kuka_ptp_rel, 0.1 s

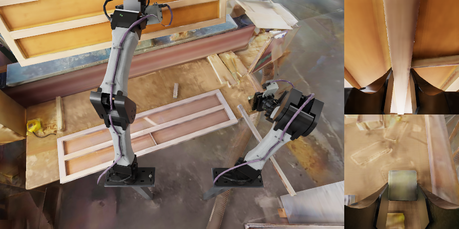R joints -36 112 42 34 -44 -26, 396 -379 22, 88 23 -41, 25 -97 -1, 40. L joints -10 112 134 -51 -26 77, 517 248 412, 85 30 -44, -42 -13 -90, 24. Camera -157 48 856, 48 0 -88, 1 -100 0

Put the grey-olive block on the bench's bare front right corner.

R: PTP_REL {A1 -0.01, A2 0.04, A3 0.00, A4 0.05, A5 0.00, A6 -0.01}
R: GRIP(0.0)
L: GRIP(0.0)
